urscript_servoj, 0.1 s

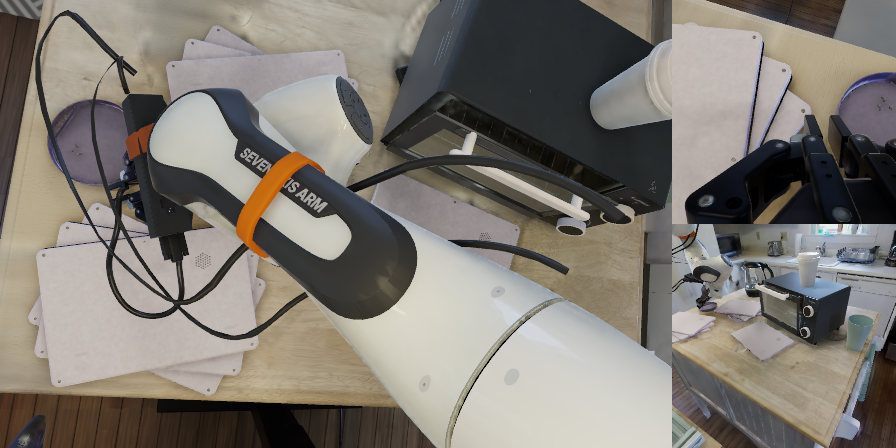R joints -13 38 31 -113 42 140 55, 547 299 55, -14 69 -71, 98 21 1, 14. Camera 454 202 735, 7 -26 -96, -3 -97 26
servoj([-0.2310, 0.6616, 0.5486, -1.9795, 0.7407, 2.4383, 0.9671])
rq_move(215)

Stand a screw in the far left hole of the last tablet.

servoj([-0.2324, 0.6297, 0.5480, -2.0138, 0.7441, 2.4483, 0.9872])
rq_move(213)
